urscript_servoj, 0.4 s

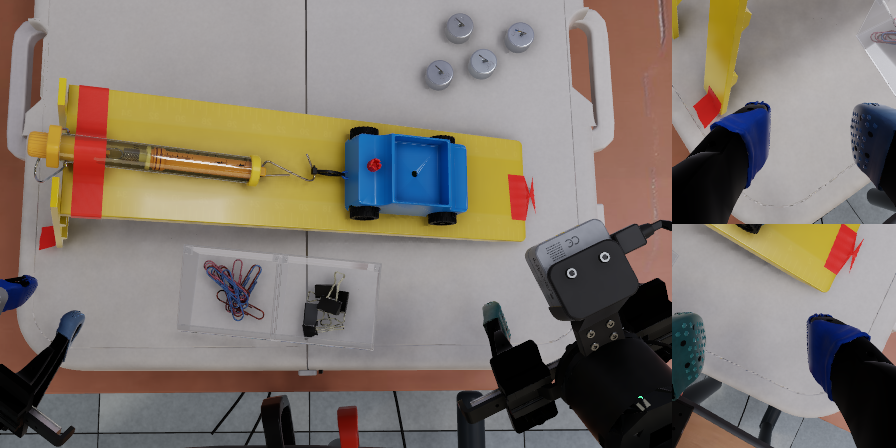R joints -20 38 -7 111 29 7 -35, 231 -161 126, 51 26 -82, 44 -90 -1, 45. L joints 16 -51 20 94 -33 -15 1, 224 198 98, 60 -41 -69, -56 -83 0, 39. Camera 204 -35 638, 16 3 -99, 1 -100 -2
servoj([-0.3409, 0.6692, -0.1221, 1.9366, 0.5102, 0.1210, -0.6172]) # right
rq_move(140) # right
servoj([0.2832, -0.8833, 0.3456, 1.6327, -0.5734, -0.2663, 0.0094]) # left
rq_move(153) # left

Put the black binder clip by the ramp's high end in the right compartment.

servoj([0.2892, -0.9024, 0.3367, 1.5686, -0.5671, -0.3075, -0.0623]) # left
rq_move(152) # left
